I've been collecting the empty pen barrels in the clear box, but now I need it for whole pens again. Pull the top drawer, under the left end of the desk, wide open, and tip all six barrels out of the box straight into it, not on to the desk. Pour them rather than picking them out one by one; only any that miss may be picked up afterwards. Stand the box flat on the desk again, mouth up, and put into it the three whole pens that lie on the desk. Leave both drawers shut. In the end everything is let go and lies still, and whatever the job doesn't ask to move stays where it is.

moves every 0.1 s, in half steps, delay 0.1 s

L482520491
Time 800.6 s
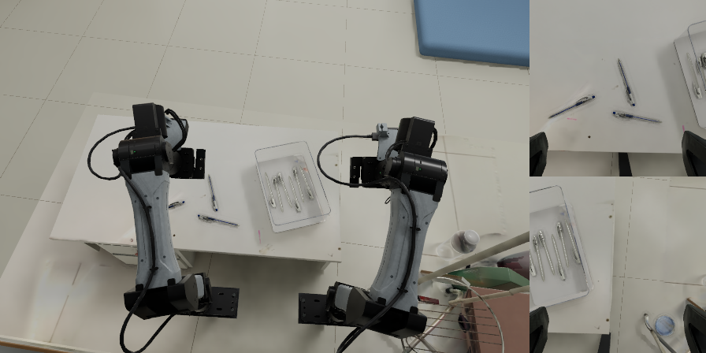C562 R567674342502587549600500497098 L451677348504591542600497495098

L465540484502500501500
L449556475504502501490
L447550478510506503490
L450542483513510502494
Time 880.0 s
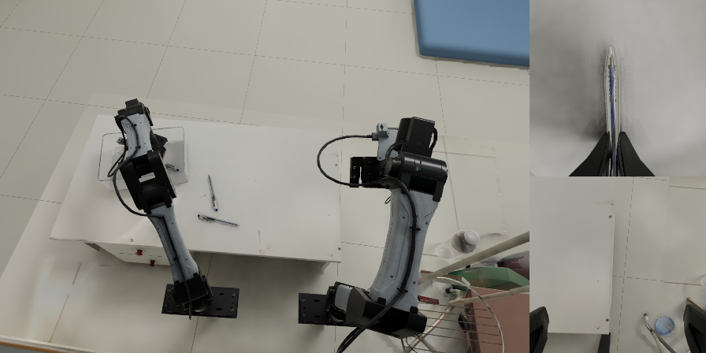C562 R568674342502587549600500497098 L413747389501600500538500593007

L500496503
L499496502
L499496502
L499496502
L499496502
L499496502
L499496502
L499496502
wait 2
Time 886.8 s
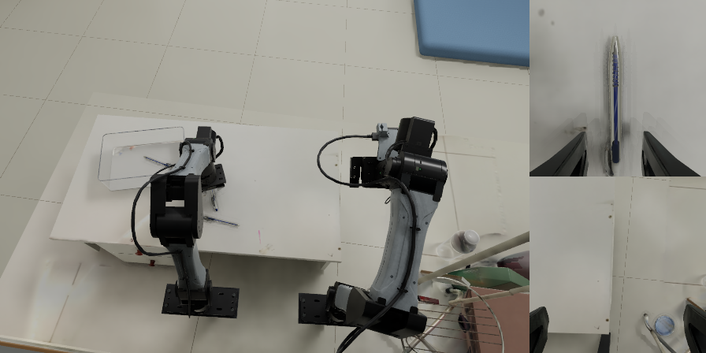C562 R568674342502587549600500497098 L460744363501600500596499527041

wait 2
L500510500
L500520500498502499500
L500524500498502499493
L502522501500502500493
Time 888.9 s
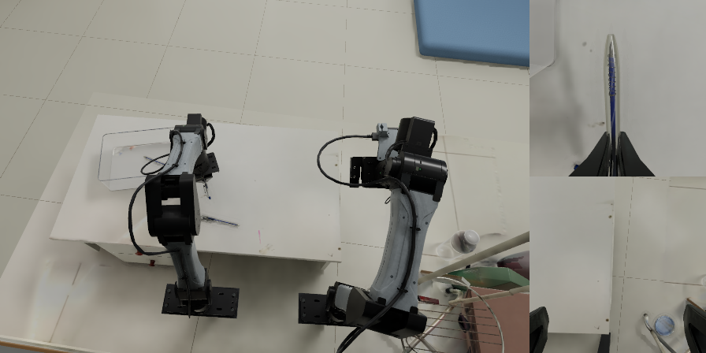C562 R568674342502587549600500497098 L454733368501600502594499533007

L417428511501460498494
L429464505498464499494
L429486512498464499494
L425492522501462498494
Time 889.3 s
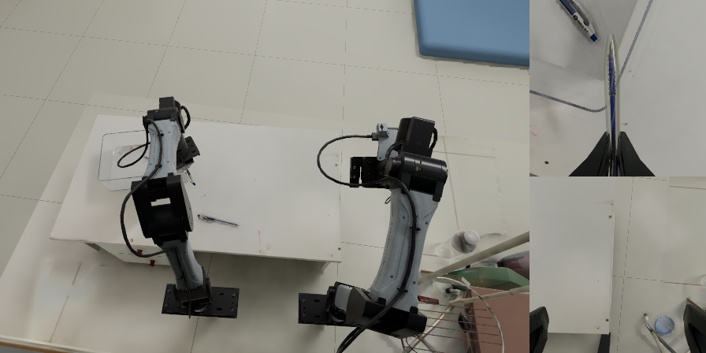C562 R568674342502587549600500497098 L441722372500600505587498550007

L428486527506464499494
L422484532507462500494
L422484532510462500494
L429486532507464500494
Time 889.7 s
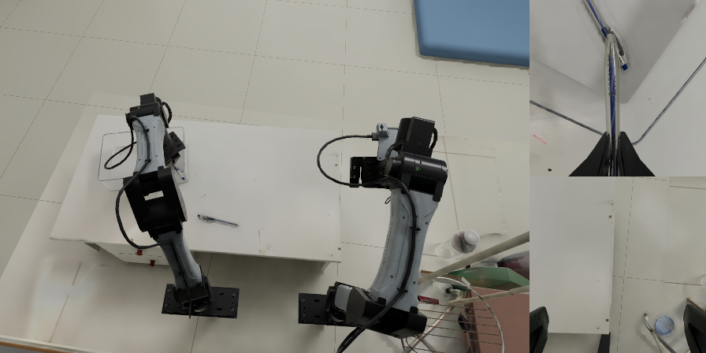C562 R568674342502587549600500497098 L430722376499600506577497564007

L424488529507462500494
L421486534508460499494
L427486528507464500494
L423494528507462500494
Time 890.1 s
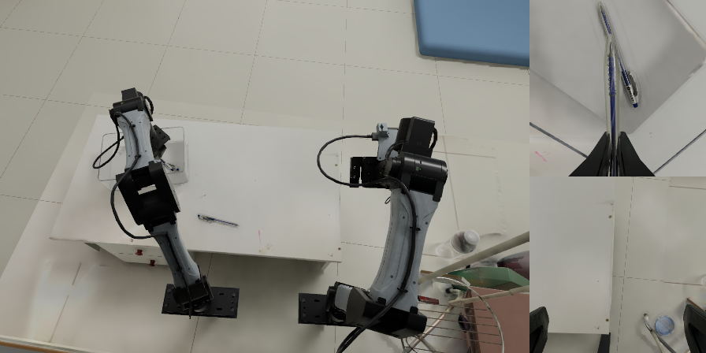C562 R568674342502587549600500497098 L418722382498600509565495576007

L424504526506462499494
L432506525504464498494
L440530518502468497494
L451546513500472497494
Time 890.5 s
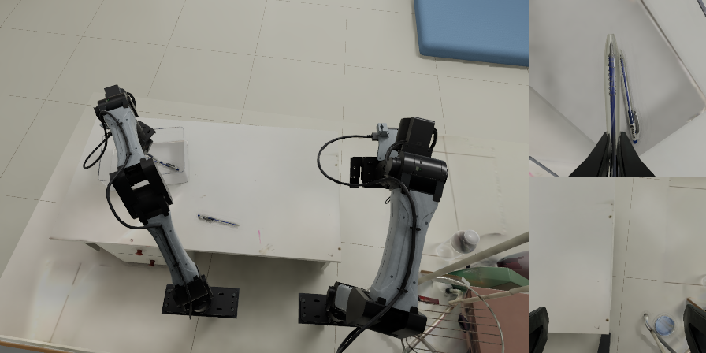C562 R568674342502587549600500497098 L407725386496599511551493585007

L465542507500478497494
L473546510501484498494
L476542512503488500494
L477542511503490500494
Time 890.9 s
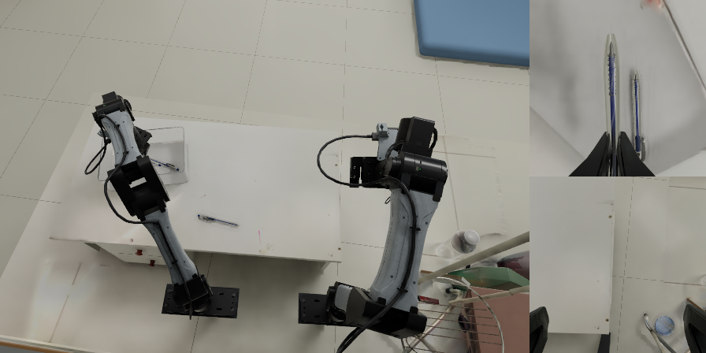C562 R568674342502587549600500497098 L403733387498600507544495590007

L481538506501492498494
L484538501500492500494
L486530502500492500494
L485524504501492498494
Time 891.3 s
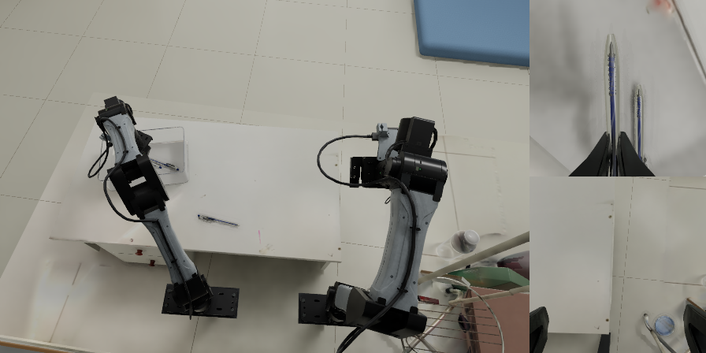C562 R568674342502587549600500497098 L402740388498600506543495590007

L485522504503492500494
L486520502500492500494
L486516502502494501494
L484518501500494500494
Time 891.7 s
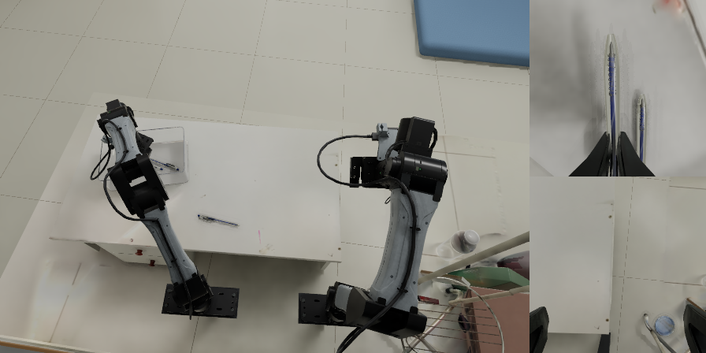C562 R568674342502587549600500497098 L402743388498600506542496591007

L484518501500494500494
L486514499500494500494
L487506498502494501494
L486500499503494500494
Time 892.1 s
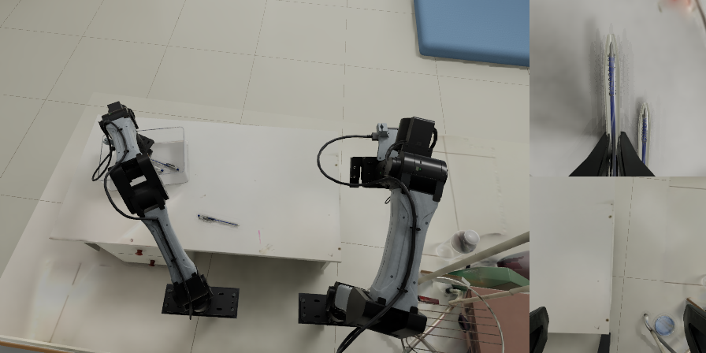C562 R568674342502587549600500497098 L402746388499600505542496591007

L487498498503494500494
L487494498502494501494
L488494499502494501494
L491494498
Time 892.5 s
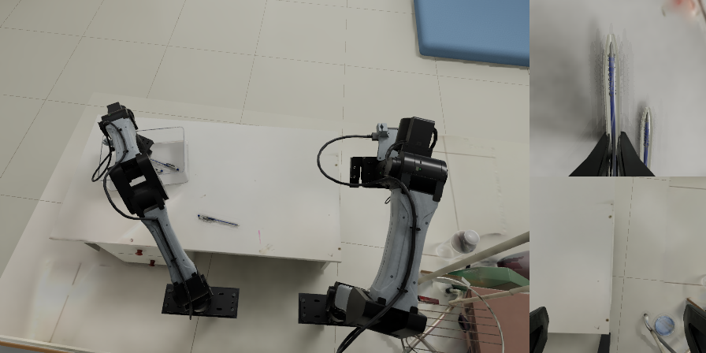C562 R568674342502587549600500497098 L401746388499600505541496591007

L493494500
L496494502
L498496503
L498494503
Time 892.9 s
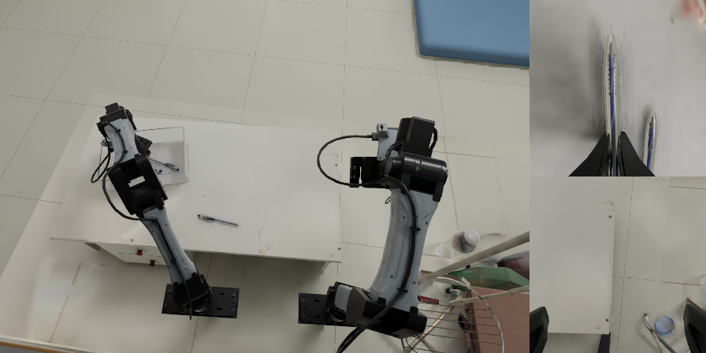C562 R568674342502587549600500497098 L400746388499600505539496592007

L498496503
L498494503
L498496503
L499496502
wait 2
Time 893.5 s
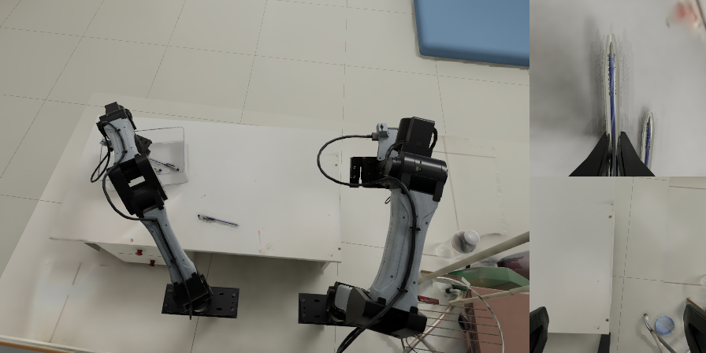C562 R568674342502587549600500497098 L400746388498600506539496592007

L500500500500500500519
L501500498500500500519
L503500500500500500515
hold
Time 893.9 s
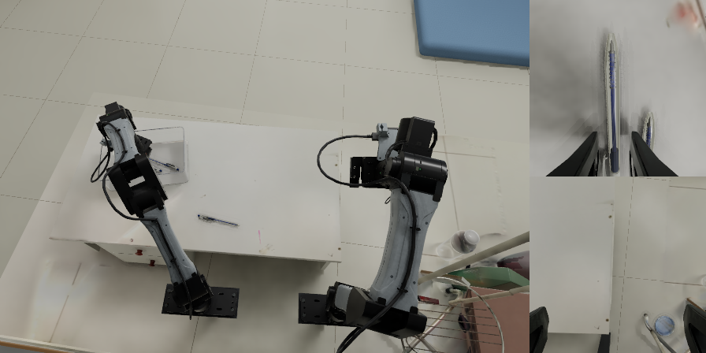C562 R568674342502587549600500497098 L400746388498600506539496592024

hold
hold
L505470496501500498506
L510438493503500500506
L517394487504500501510
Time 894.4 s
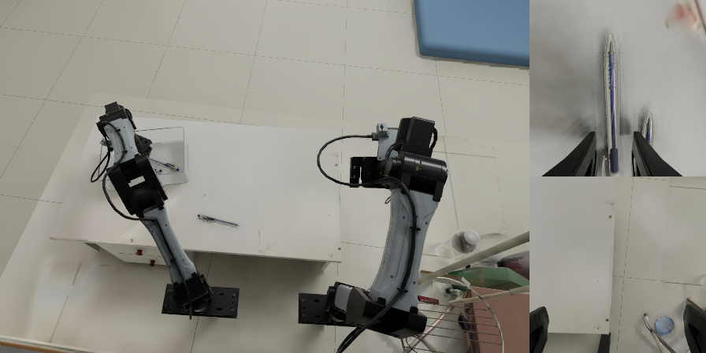C562 R568674342502587549600500497098 L400746388498600506539496592029

L523352485508500503508
L542354474508498503508
L558380458504496501505
L576418444
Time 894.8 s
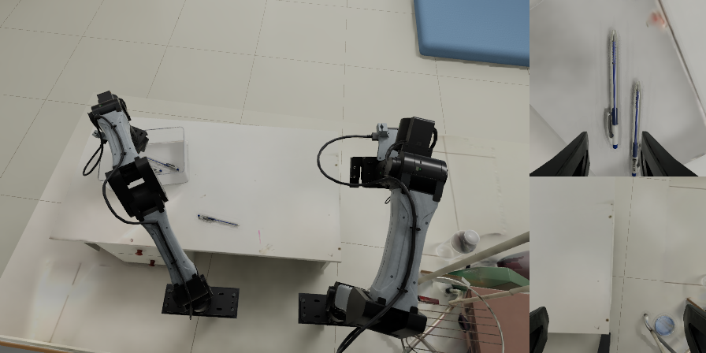C562 R568674342502587549600500497098 L402729386496599509538493592040

L558460458495498496500
L558486458495496496500
L560496455495496496500
L573494444497494498500
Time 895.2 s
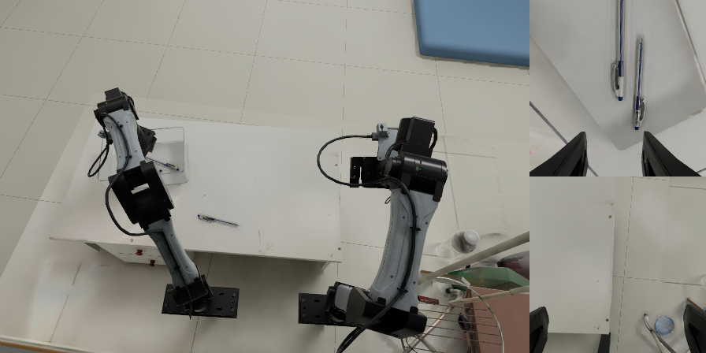C562 R568674342502587549600500497098 L412723379498600506537495593041

L552482466
L556478471506496502500
L555484469507494500500
L569492454501494498500
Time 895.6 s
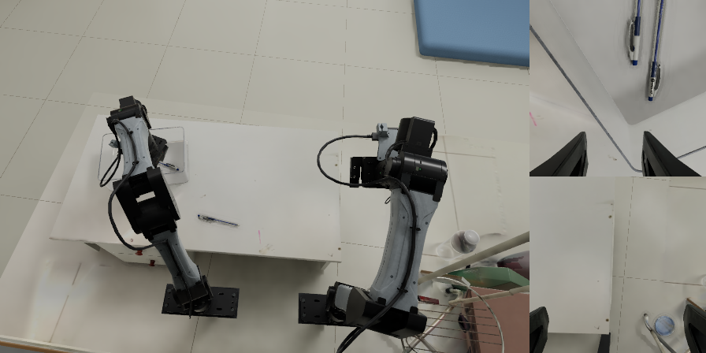C562 R568674342502587549600500497098 L421722371499600505535496593041

L553490465
L555488469
L560492459501494498500
L571496448500494497500
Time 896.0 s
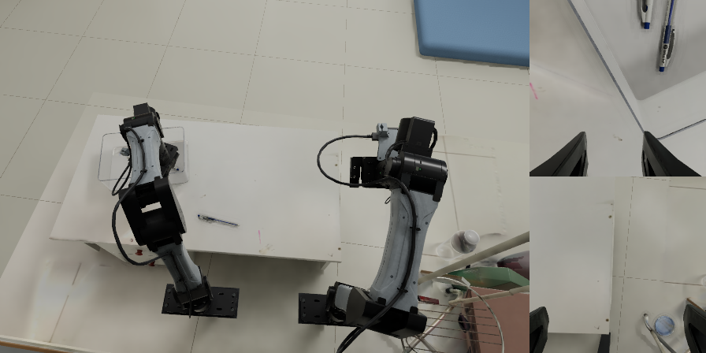C562 R568674342502587549600500497098 L430722364499600504534496594041

L556492461501494498500
L556498464501494498500
L560508459501492498500
L569516446498492496500
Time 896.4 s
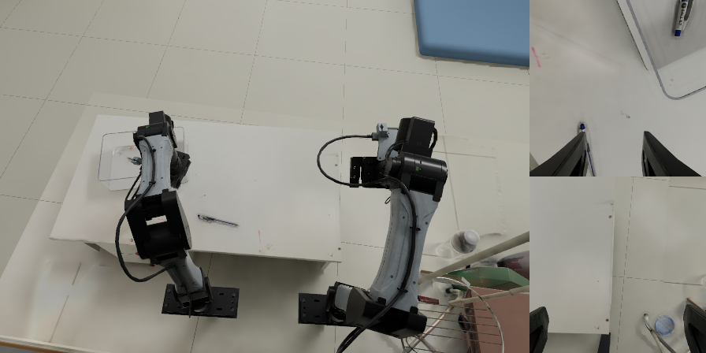C562 R568674342502587549600500497098 L440722358500600503532497595041

L554508460500494497500
L549516467501494498500
L551532468501494498500
L560548455500492497500
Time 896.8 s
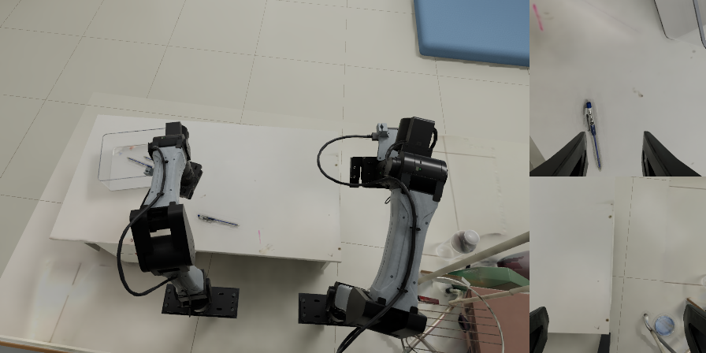C562 R568674342502587549600500497098 L448724352500600502531498595041

L547534470501494498500
L542534476504492498500
L543536479506492499500
L547546470501494498500
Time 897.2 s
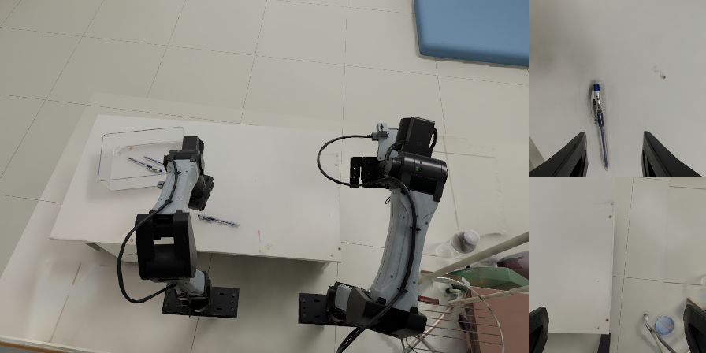C562 R568674342502587549600500497098 L456732344501600500529499596041

L545540473
L535532483504494498500
L528524486504494498500
L524518488504494498500
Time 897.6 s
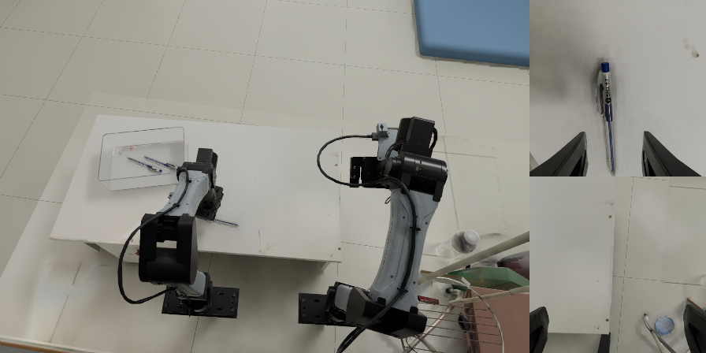C562 R568674342502587549600500497098 L462739340500600499528500596041

L523516489
L518514489
L517512487
L515510486
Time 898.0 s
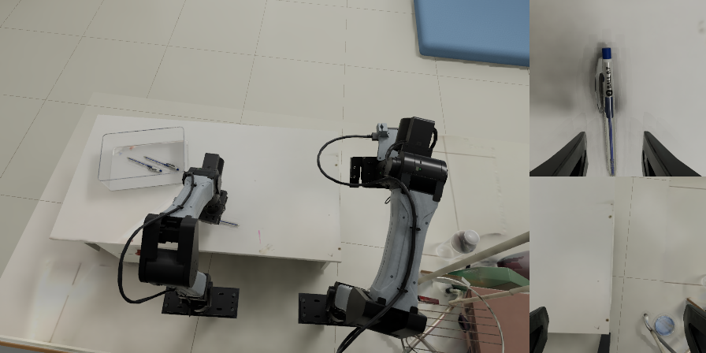C562 R568674342502587549600500497098 L465742339501600501526499597041

L515510486
L515510486
L511508488
L507504490
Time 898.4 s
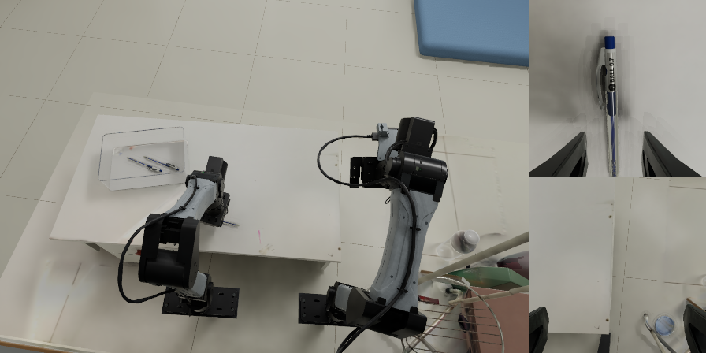C562 R568674342502587549600500497098 L467744338501600501526499597041

L506500492
L504500491
L505500489
L504500491
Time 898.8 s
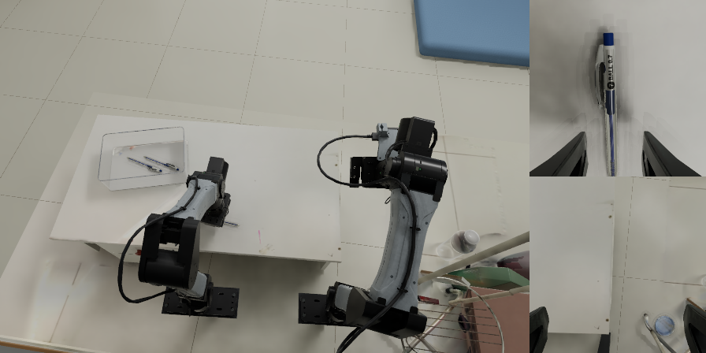C562 R568674342502587549600500497098 L467744338501600502525498597041

L503500492
L502500494
L502500494
L501500496
L501500496
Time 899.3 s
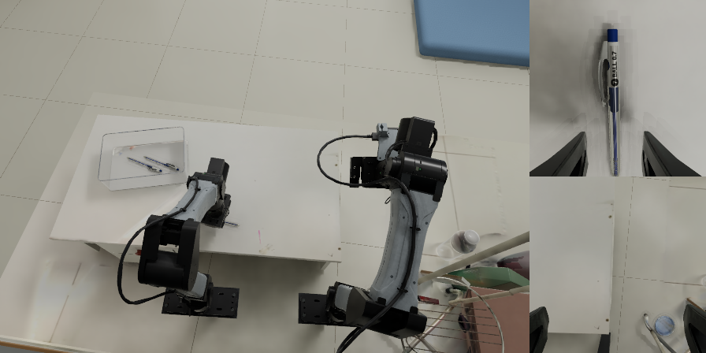C562 R568674342502587549600500497098 L468744337501600502525498597041

hold
hold
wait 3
L504512501
L509522502
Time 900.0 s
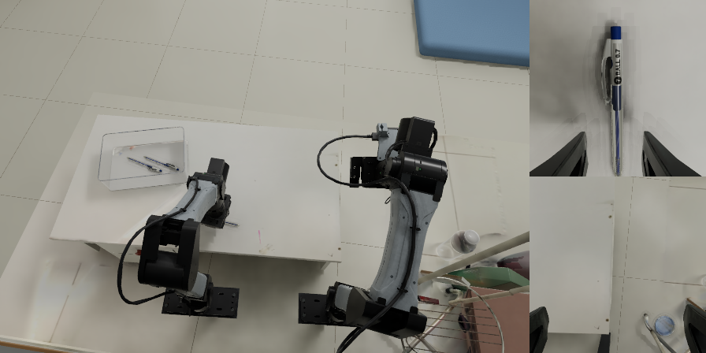C562 R568674342502587549600500497098 L468744336501600501525499597041

L508526503500498500492
L506526509500498500492
L503522510500498500488
L501520508500498500493
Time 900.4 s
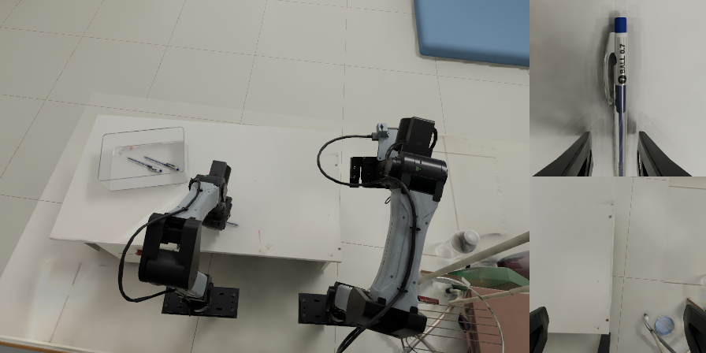C562 R568674342502587549600500497098 L469746336501600501526499597033

L502514507500500500470
L502512507500500500473
L501510506500500500490
L501510506500500500494
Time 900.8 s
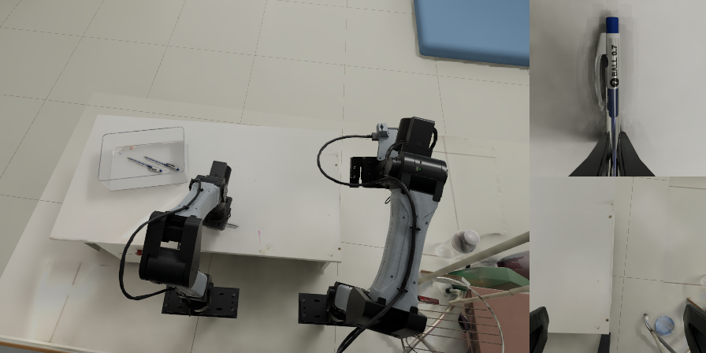C562 R568674342502587549600500497098 L469747336501600501525499597007

L501510506500500500494
L501510506500500500494
L500480503
L500450503
L500406503
L500366507
L480358520504500501494
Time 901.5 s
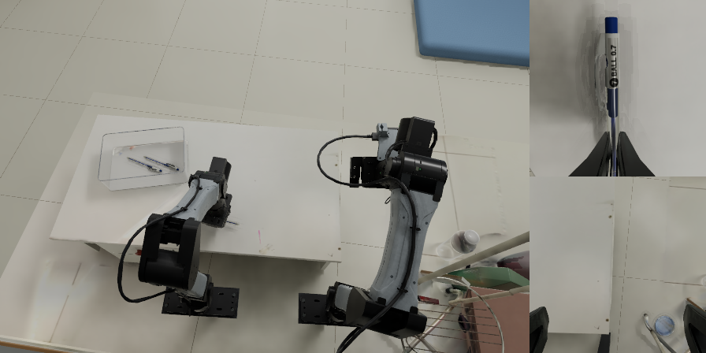C562 R568674342502587549600500497098 L469740337501600501525498597007

L458372526500502503494
L439422532496504505494
L430460538494508505494
L431490544494510508494
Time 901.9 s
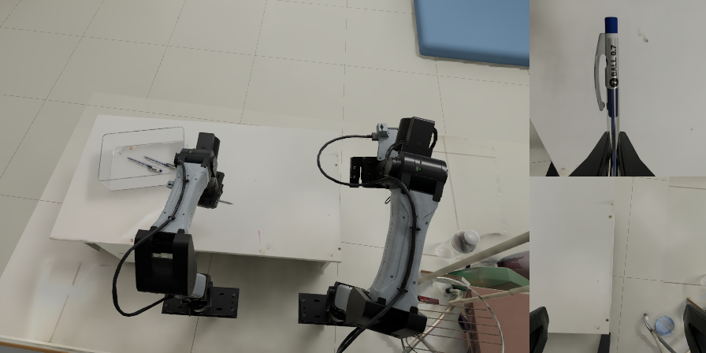C562 R568674342502587549600500497098 L464722345502600507524492597007

L451494533495512506494
L451488543502512507494
L445484554507512508494
L432486569510510507494
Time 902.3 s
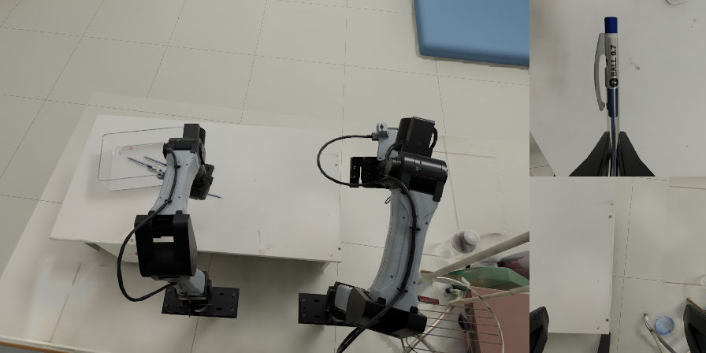C562 R568674342502587549600500497098 L456722351501600504527496596007

L445490554507508508494
L444490556507508508494
L442488562508510509494
L428488574510508507494
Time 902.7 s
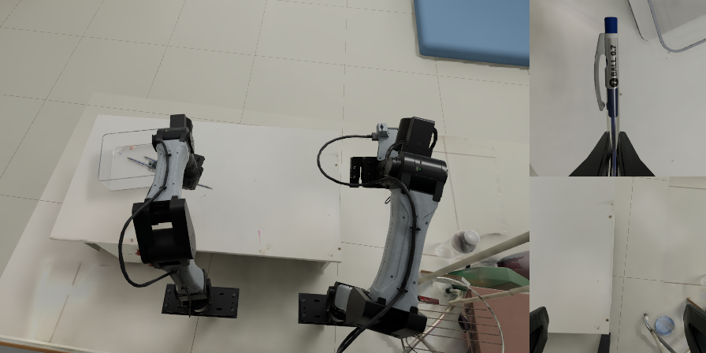C562 R568674342502587549600500497098 L449722359500600506529494596007

L443490555508508509494
L443490555508508509494
L442488559508510509494
L428486574510508507494
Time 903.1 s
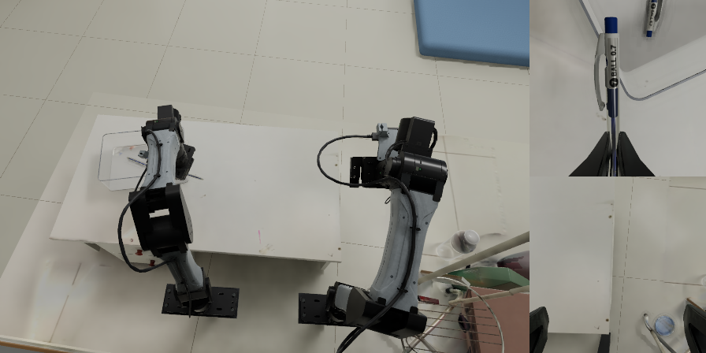C562 R568674342502587549600500497098 L441722367499600509531492595007

L441490553507506508494
L443492550505508506494
L443492555505508506494
L431490571510508507494
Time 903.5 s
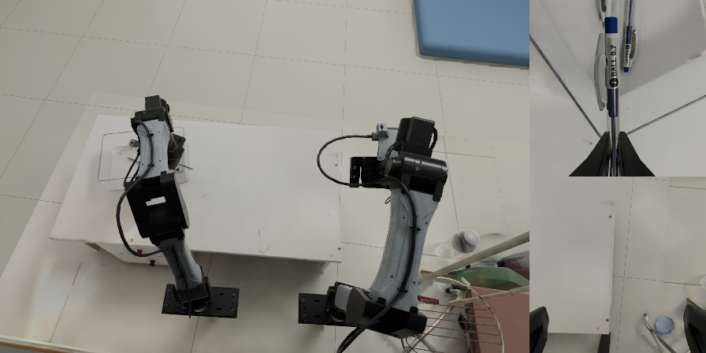C562 R568674342502587549600500497098 L433722376498599512533490594007

L443492550507506508494
L446494547505506506494
L444492553505508506494
L430494568506508505494
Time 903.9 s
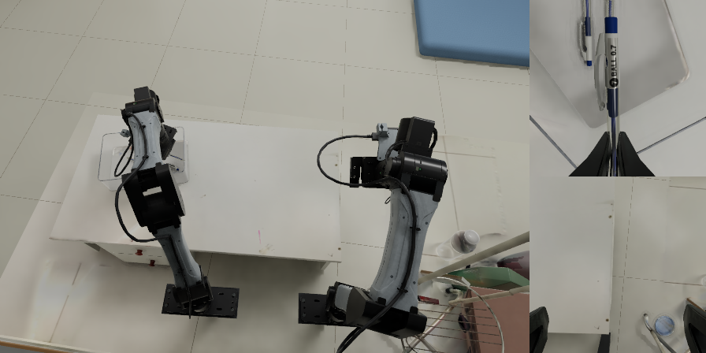C562 R568674342502587549600500497098 L425722385496599515535488593007

L444498546505506504494
L452520534500506503494
L459538532499506502494
L460540538499506502494
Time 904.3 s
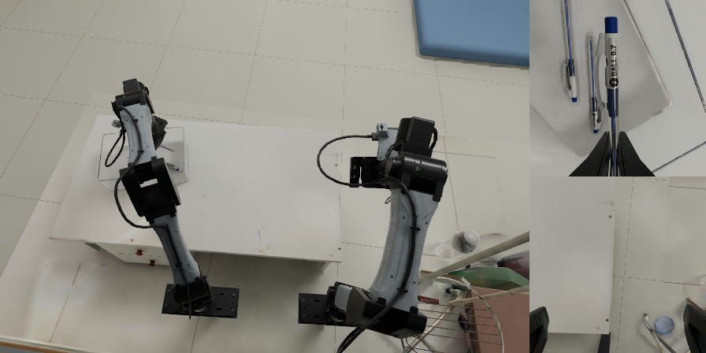C562 R568674342502587549600500497098 L417723393495598517537486592007

L467554528
L475554514497504500494
L483550510
L485542511
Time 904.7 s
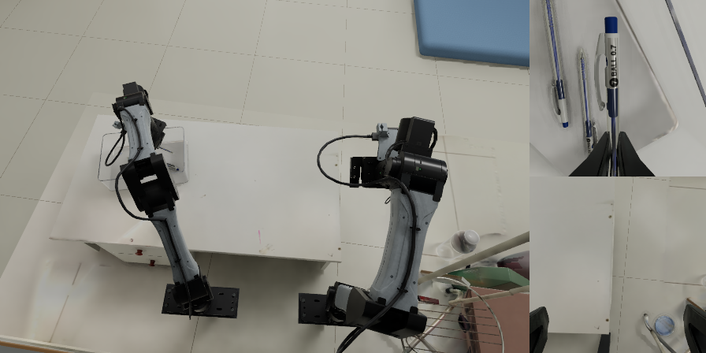C562 R568674342502587549600500497098 L414731396496599514538488592007

L487544508500502500494
L486538509
L486536509500500500494
L485534507
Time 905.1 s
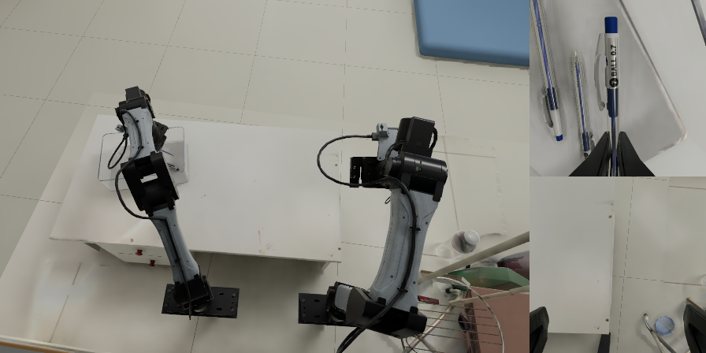C562 R568674342502587549600500497098 L414737397496599514539489591007

L485532507
L486528505
L486528505
L488528503500500500494
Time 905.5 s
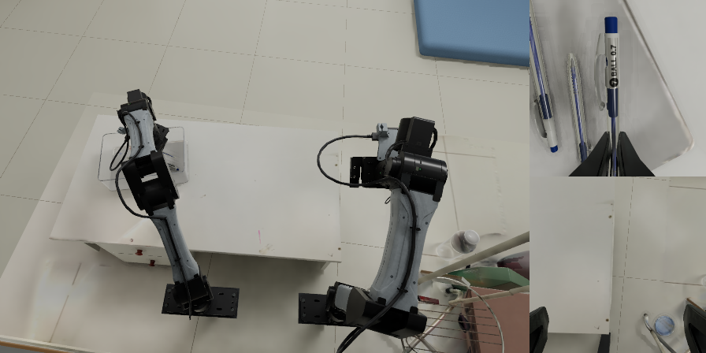C562 R568674342502587549600500497098 L414740397497599513539490592007

L486522505
L486518505
L488514503
L488510503
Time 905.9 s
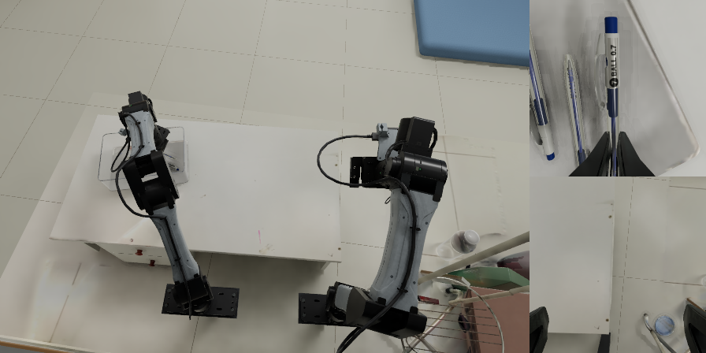C562 R568674342502587549600500497098 L414742397497599512539490592007

L486508502
L488508503
L489508502
L492508501
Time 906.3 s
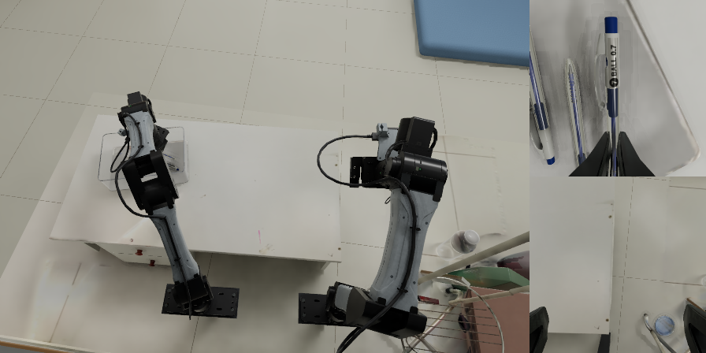C562 R568674342502587549600500497098 L413743397497599513539490592007

L496502502
L500498503
L500496503
L500496503
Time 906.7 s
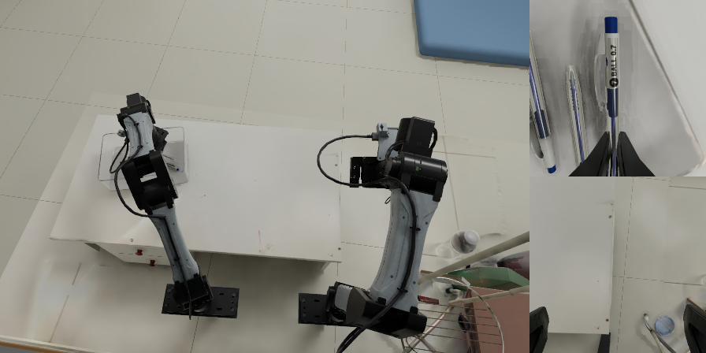C562 R568674342502587549600500497098 L412744397497599512539490592007

L500496503
L500496503
L500496503
L500496503
L500496503
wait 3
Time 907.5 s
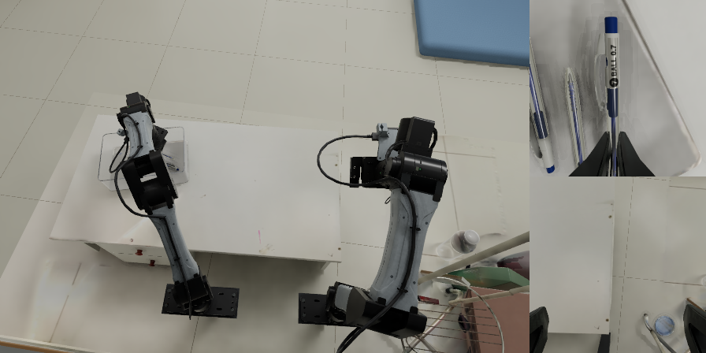C562 R568674342502587549600500497098 L412743398496599513539489591007

hold
hold
L501500498498500499519
L501500498500500500519
L501500498500500500515
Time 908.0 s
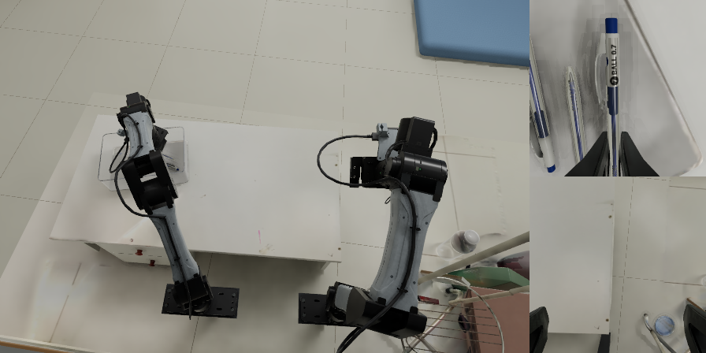C562 R568674342502587549600500497098 L412743397497599513539490592017

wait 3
L501470498503500502500
L501436498508500503500
L502390497512500504500
L501342498517500507500
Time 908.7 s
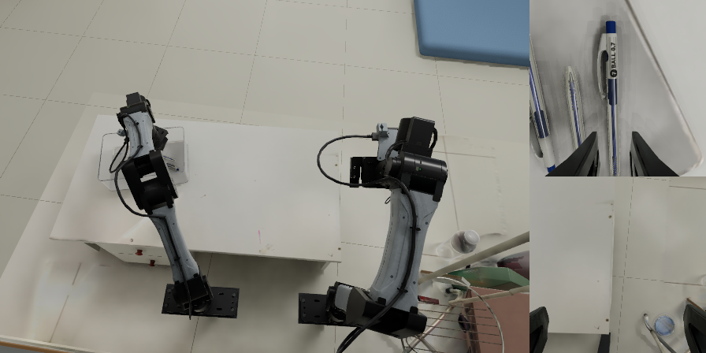C562 R568674342502587549600500497098 L412743397497599512539490592025

L500352503520500507512
L506346485517500507512
L518354456509500504506
L525366436502500501513
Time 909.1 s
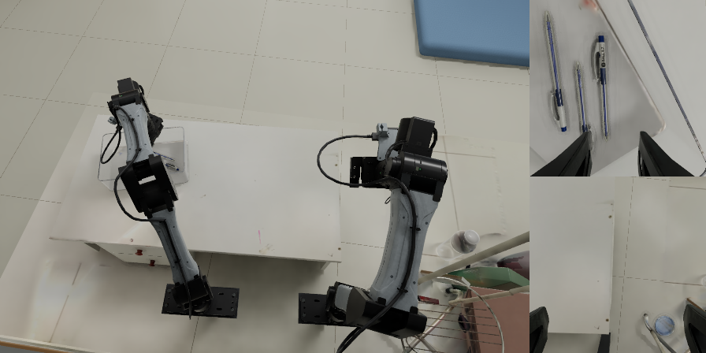C562 R568674342502587549600500497098 L412725397494598519539485591036

L526368427500500500513
L521400444502500501507
L514434463
L507464480
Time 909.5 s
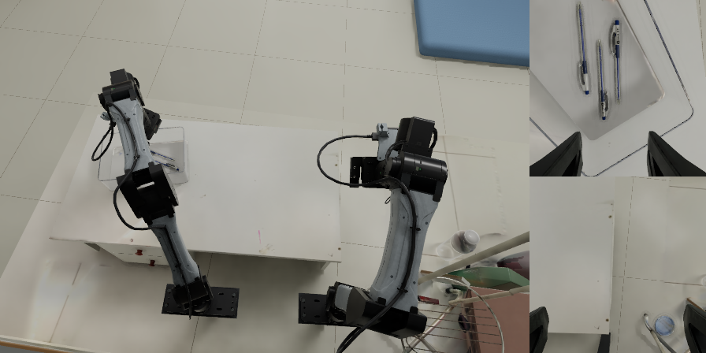C562 R568674342502587549600500497098 L416710389494598519539485591048

L504478488
L503480492
L501480496
L501480498
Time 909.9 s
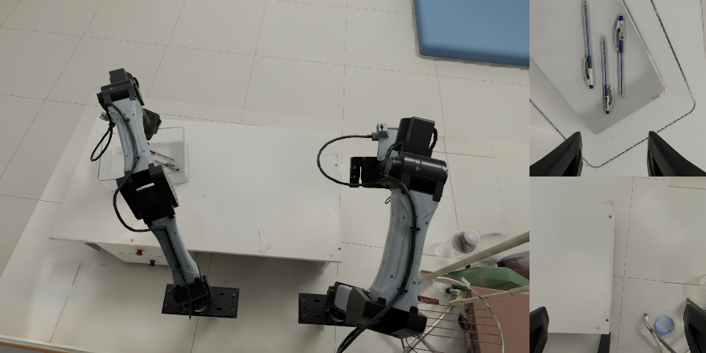C562 R568674342502587549600500497098 L416708387495598518539486591048

L500484500
L500488500
L499494502
hold
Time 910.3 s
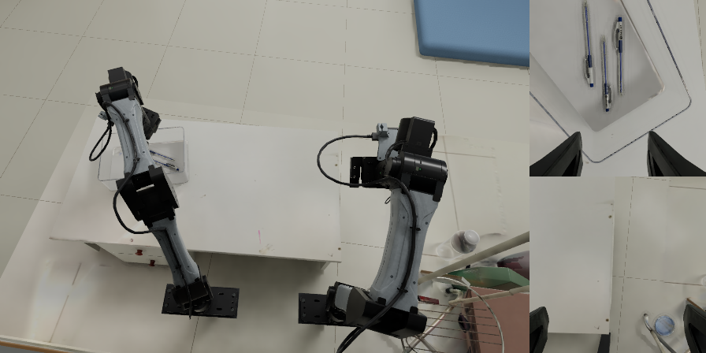C562 R568674342502587549600500497098 L416706387494598519539485591048

hold
hold
hold
hold
